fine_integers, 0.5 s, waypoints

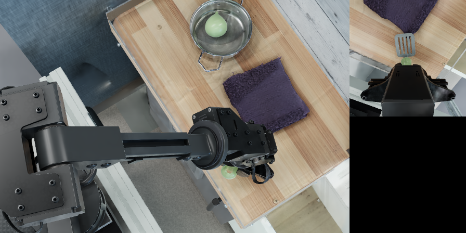R 226 -66 56, 0 -1 -100, 48 -88 0, 21. Camera 98 -118 770, 12 21 -97, 86 -51 0
22631,-6576,5621,30373,7772,-96,2123

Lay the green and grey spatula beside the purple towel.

22634,-9944,3656,30761,6072,-81,0
